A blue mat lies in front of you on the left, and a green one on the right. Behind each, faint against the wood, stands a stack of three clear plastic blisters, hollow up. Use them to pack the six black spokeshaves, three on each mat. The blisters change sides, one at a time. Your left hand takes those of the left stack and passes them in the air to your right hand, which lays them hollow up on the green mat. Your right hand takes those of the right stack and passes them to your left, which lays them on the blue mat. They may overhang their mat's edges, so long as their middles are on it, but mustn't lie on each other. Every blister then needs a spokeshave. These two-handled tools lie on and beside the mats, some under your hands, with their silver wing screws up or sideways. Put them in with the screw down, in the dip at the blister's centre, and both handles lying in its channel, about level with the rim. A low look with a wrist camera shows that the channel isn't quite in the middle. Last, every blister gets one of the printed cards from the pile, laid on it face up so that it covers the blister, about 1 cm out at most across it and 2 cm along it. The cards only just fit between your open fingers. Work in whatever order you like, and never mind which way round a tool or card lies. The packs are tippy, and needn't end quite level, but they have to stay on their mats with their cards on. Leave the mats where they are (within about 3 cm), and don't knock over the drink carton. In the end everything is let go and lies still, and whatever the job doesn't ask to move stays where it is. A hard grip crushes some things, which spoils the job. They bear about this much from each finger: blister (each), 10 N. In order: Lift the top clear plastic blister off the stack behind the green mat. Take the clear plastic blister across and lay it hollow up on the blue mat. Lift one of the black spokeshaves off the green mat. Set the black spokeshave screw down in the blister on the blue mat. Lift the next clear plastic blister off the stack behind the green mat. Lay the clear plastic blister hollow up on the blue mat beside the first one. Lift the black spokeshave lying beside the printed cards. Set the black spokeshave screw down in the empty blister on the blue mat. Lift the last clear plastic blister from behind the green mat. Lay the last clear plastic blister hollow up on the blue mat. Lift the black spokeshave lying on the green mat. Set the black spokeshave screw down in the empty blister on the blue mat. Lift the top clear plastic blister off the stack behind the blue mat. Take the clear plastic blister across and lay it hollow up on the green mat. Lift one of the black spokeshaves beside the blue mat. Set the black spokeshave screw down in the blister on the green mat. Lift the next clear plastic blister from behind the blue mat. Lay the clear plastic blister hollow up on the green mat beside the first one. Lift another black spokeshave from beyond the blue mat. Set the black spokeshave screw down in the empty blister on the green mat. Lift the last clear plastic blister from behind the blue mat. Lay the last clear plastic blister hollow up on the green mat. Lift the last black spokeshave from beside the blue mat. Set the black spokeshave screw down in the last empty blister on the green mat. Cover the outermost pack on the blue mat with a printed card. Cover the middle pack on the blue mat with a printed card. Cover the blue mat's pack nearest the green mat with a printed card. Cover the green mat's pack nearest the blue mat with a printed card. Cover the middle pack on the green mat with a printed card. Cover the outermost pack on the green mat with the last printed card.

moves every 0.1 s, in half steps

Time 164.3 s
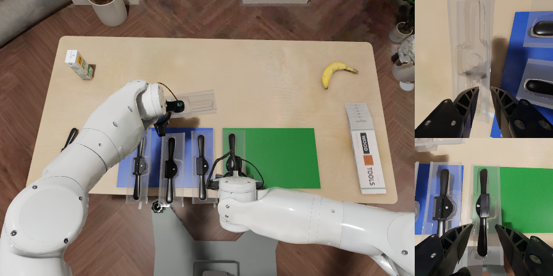C573 R519700281505594535600496498052e585610239 L462702334503597525514524404018e437604251

R500472498502494500520 L500500500500500500491
R500462498502488500500
R502458504502478502500 L500498500
R503458508502472504500
